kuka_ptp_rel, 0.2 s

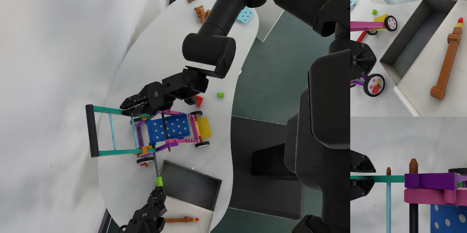R joints -64 -45 75 -122 87 -23 57, 520 8 261, 80 35 -49, -40 92 0, 12. L joints 43 155 -10 -111 -76 17 38, 366 227 160, -6 -57 -82, 86 39 -33, 0. Camera 329 160 963, 5 -23 -97, -98 -21 0

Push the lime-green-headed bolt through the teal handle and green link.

R: PTP_REL {A1 0.07, A2 -0.03, A3 -0.05, A4 -0.06, A5 -0.04, A6 0.03, A7 -0.17}
R: GRIP(0.0)
L: PTP_REL {A1 0.26, A2 0.46, A3 0.78, A4 0.02, A5 0.62, A6 -0.41, A7 -0.27}
